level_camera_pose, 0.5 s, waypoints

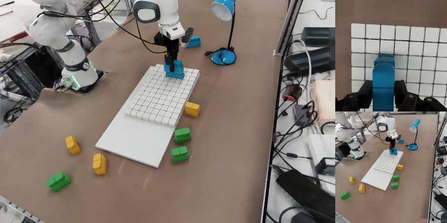R -45 615 828, -1 100 -1, -32 -1 -95, 31. Camera 722, -9 75 65, 99 12 0
R489654457499600499468499405031

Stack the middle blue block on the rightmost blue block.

R489659457499600499467499406000
